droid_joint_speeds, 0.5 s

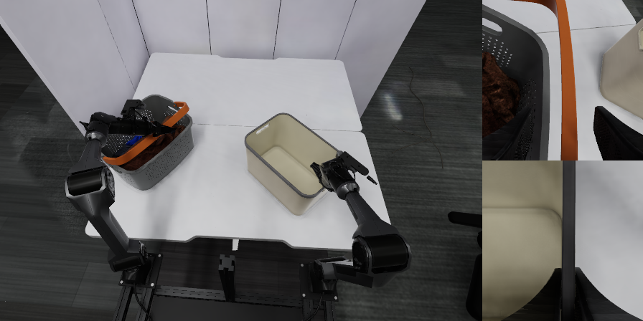R joints 11 78 -52 -23 56 66, 284 -338 178, 32 -26 -91, -72 -69 -5, 8. L joints 21 106 -86 -55 67 56, 451 282 245, 48 -64 -59, -45 -76 46, 49. Camera -190 -31 987, 57 2 -82, 5 -100 1

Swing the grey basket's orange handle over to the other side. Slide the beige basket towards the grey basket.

[0.15, -0.15, 0.12, 0.12, -0.08, -0.38, 1.00, -0.26, -0.20, 0.06, 0.69, -0.35, -0.15, 0.50]
